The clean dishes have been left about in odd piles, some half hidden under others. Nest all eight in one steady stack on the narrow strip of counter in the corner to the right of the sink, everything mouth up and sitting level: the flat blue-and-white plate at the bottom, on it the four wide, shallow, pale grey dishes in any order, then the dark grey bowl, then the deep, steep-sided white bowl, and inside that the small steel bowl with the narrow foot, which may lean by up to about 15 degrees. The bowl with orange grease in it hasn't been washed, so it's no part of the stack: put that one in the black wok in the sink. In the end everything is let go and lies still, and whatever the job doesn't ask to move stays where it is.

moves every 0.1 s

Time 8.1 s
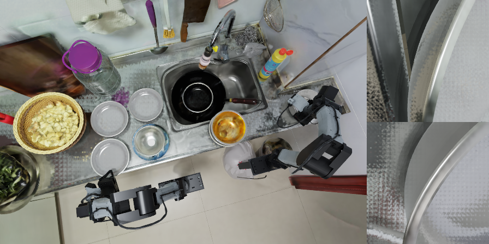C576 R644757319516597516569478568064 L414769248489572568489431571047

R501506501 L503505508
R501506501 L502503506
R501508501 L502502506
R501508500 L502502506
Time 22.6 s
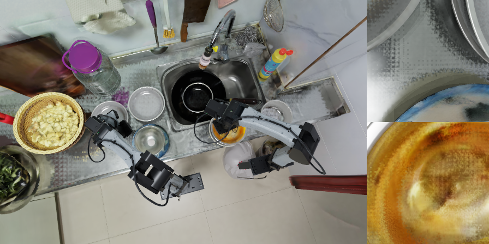C576 R544746301504600501591496542026 L434751301514592536582469548015

R449491489497509508500 L498492480492513516500
R462493491496508507500 L500494482493511513500
R462493490496508507500 L501495481492511512500
R458492490496508508500 L502497479491512512500
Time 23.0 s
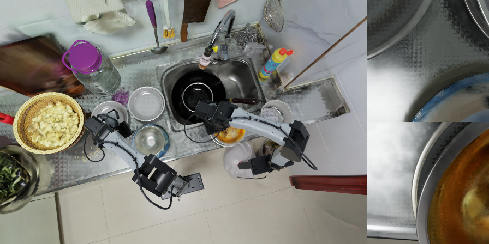C576 R533745300500600500594500535026 L432748298506594533589480540015

R449492488496508508500 L501496477491513514500
R463494489496506507500 L503497480492510511500
R463493489496507507500 L503497479492511511500
R458491489496508508500 L502497479491511511500
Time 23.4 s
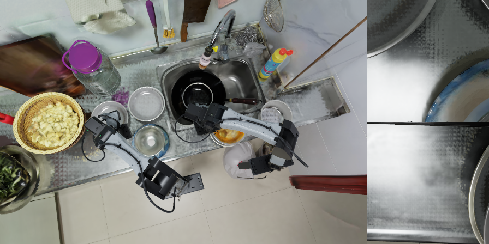C576 R521745298495600499596505529026 L431746296500595530594490532015

R449491487496508510500 L502495477491513513500
R463494488495506507500 L503496479492510511500
R463493488495506508500 L503495479491510511500
R458491489495506510500 L502494479491511512500
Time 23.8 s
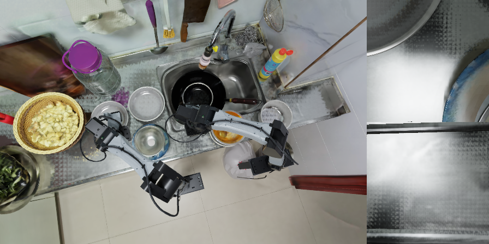C576 R510744296488599498597512522026 L430743293493596528597501522015

R451490486495506511500 L501492477490512513500
R463492487496504509500 L503496480491510510500
R463492487496504509500 L502495480491510510500
R458490487496505511500 L502493479490510511500
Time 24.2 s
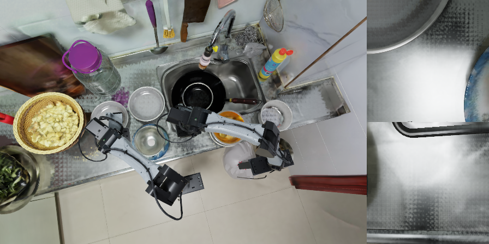C576 R498742295480598498597520516026 L429739291485595526599512512015

R450489486495505513500 L502489477490512513500
R464492487495504509500 L503493479491509510500
R466492487495504509500 L503494479491509510500
R465491488496504510500 L503495479490508509500
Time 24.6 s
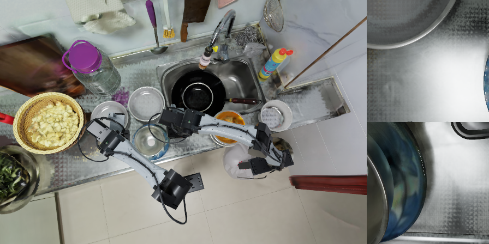C576 R487741293471596498595529511026 L428734289478594526597522502015

R463491487496503510500 L503494479491508509500
R468492486496502508500 L502494480492507509500
R472493488496502507500 L502496482492506508500
R481494490497501506500 L503496482492506508500
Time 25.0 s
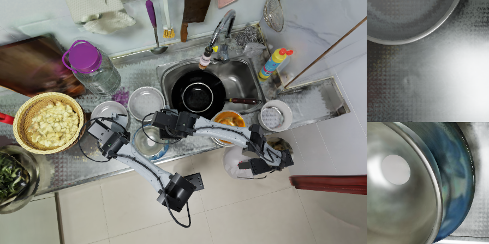C576 R479740292465594499593535507026 L428730287472593526595530494015

R487495491497500504500 L502497482492506508500
R492495492497499503500 L502497482493505508500
R493496492498498503500 L502498482493505507500
R493496492498498502500 L501498482493504507500
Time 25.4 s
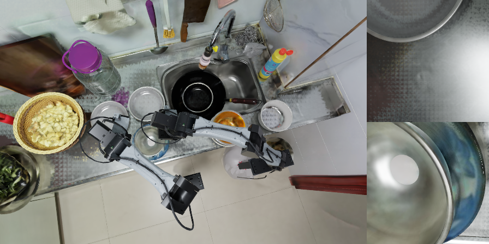C576 R478740291464593499593536506026 L428727286468591527593536487015

R494496492498498502500 L500498482493504507500
R494496492498498502500 L499499482494503507500
R494497492498498502500 L499502483494501505500
R494497492498498502500 L500505484494499504500
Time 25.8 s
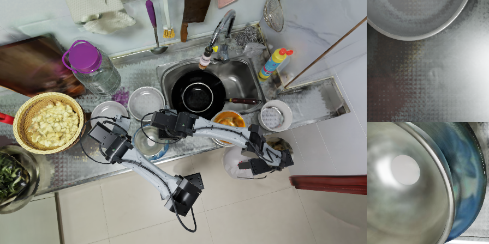C576 R478740291463593499593537505026 L428725285465590528590540483015

R494497492498498502500 L501507485494499502500
R494497492498498502500 L501507485494498502500
R494497492498498502500 L501506486495498502500
R495497493498498502500 L501506486495498502500
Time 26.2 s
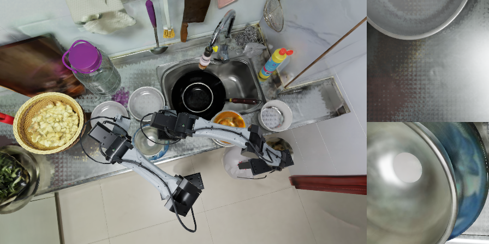C576 R477740291463593499593537506026 L428725285465590528590540482015

R496497495 L502506486495498502500
R498498498 L502506486495498502500
R498499499 L501506486495498502500
L501506486495498502500
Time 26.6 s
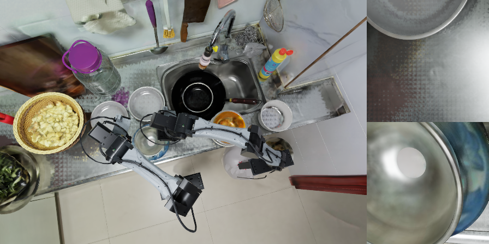C576 R476739290462593497592538506026 L428725285465590528590541482015

L501506486495498502500
L501506486495498502500
L501506486495498502500
L501506486495498502500
L501505488496498501500
L500503492497498501500
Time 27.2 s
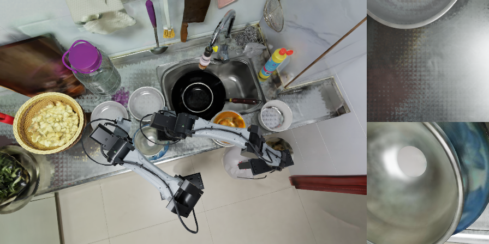C576 R476739290462593497592538506026 L428726282463590524589541482015

L500502496
L500502497
L501502498
L501502499
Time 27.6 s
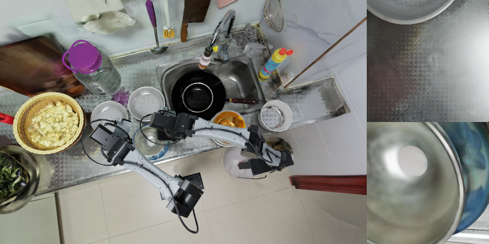C576 R476739290462592497592538506026 L428726282463590523589542482015

L501501499
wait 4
R501510499500500500520
R501520499500500500520
R508532497499500497510
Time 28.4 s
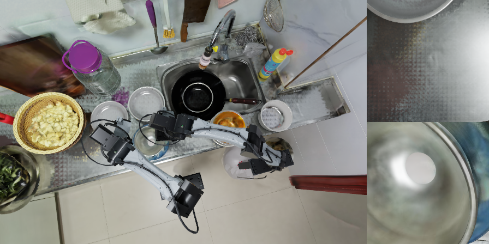C576 R474743290460592497591540506045 L428726282463590523589542482015

R512532496499500497500
R510525496
R509518495
R507504496
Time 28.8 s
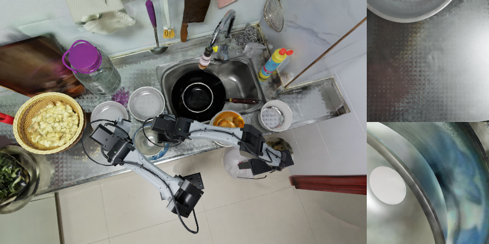C576 R475755290462592497592538506046 L428726282463590523589542482015

R505502496
R502502497
R503502497
R504506496
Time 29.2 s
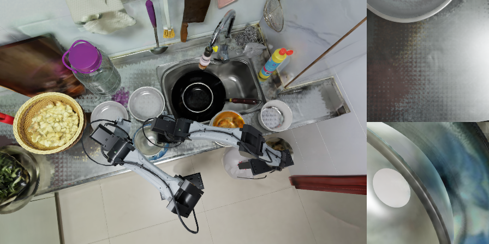C576 R474756290460592497591540507046 L428726282463590523589542482015

R503510496
R503512496
R505513497499500497500
R505515497499500496500
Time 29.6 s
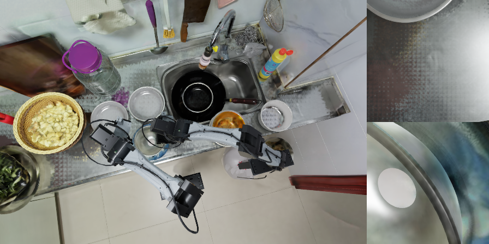C576 R473757289459591497591541507046 L428726282463590523589542482015

R504516497499500496500
R503517497499501497500
R501514498
R502509498
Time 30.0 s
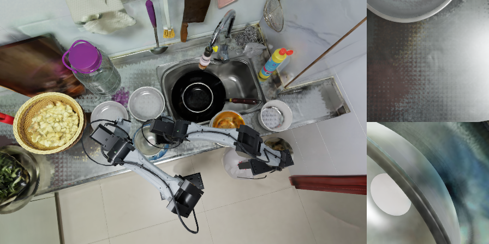C576 R472760289460592497591540507046 L428726282463590523589542482015

R505508498
R505507498
R504506498
R505506497
R505506497
R505506498
R505506498
R505506498
R505506498
R505506498
R505506498
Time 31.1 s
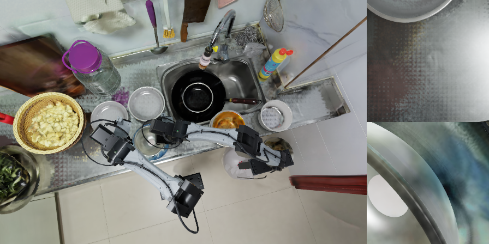C576 R472760289460592497592540506046 L428726282463590523589542482015

R505505498
R503503498
hold
hold
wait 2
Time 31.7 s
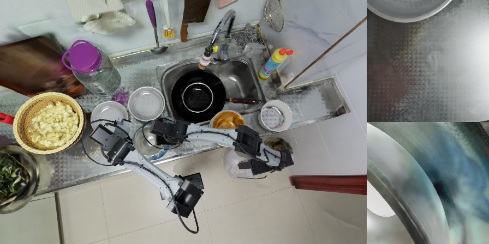C576 R473761288461592496592539506046 L428726282463590523589542482015

R502501500500499499460 L500500500500500500531
R502501500500499500460 L500500500500500500531
R502500500500500500478 L500500500500500500515
hold
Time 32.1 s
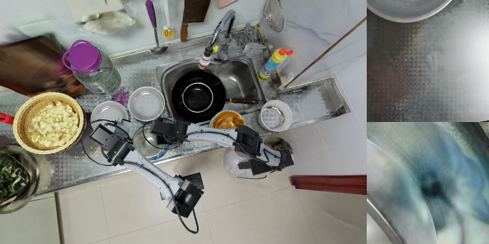C576 R473762288461592496592539506003 L428726282463590523589542482046

hold
R501499500
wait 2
R501484500
R501469500
R498467501
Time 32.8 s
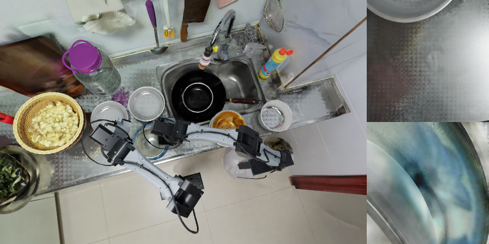C576 R476760288466594495594534505003 L428726282463590523589542482046

R496457506502499505498
R500449510502499506498
R501450511502499506498
R507449517503499509498
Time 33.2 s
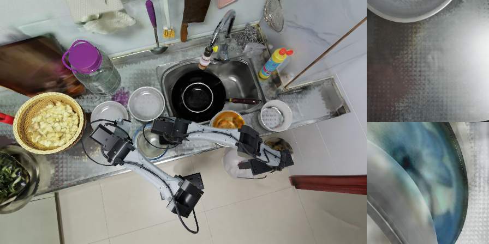C576 R479757287471595494595529505003 L428726282463590523589542482046

R516448525503500511498
R528449531503500510498
R521458527502500508498
R522465524502499507498
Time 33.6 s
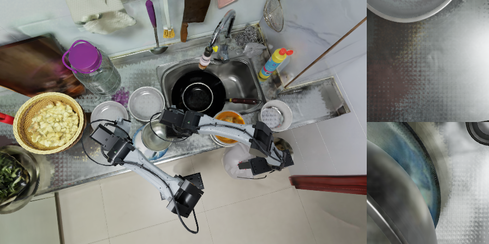C576 R486747294466594496594534505003 L428726282463590523589542482046

R527470521502498506498
R533469524502498505498
R524466523502499507498
R525466522503499507498
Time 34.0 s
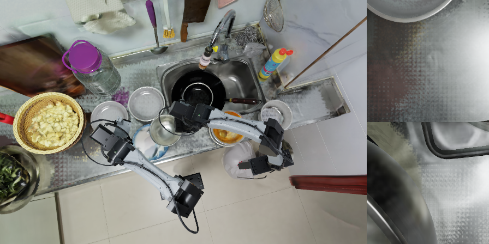C576 R495745299467594495594534504003 L428726282463590523589542482046

R531471519502498506498
R537472520502498505498
R529473519502498506498
R529474517502498506498 L514503505499500496500
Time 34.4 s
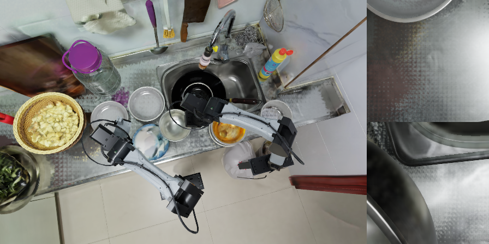C576 R507741304466594495594534504003 L428726281463590522590541482046

R533476515502498506498 L528506511499500492500
R539477516502498505498 L537507516499500489500
R530477514503498505498 L528505514500499492500
R530478513503498506498 L528505514500498492500
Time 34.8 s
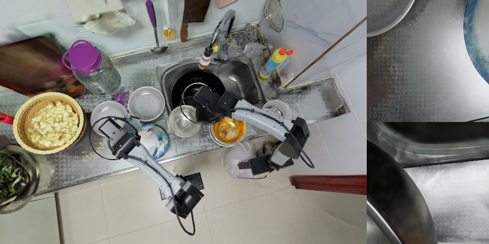C576 R518739308465594495594535503003 L439729285473594520593531480046

R534482512502498505498 L533506515500498491500
R541482514502498505498 L539507517499498489500
R531482513503498505498 L530506514500498491500
R530482510503497505498 L530506514500497491500
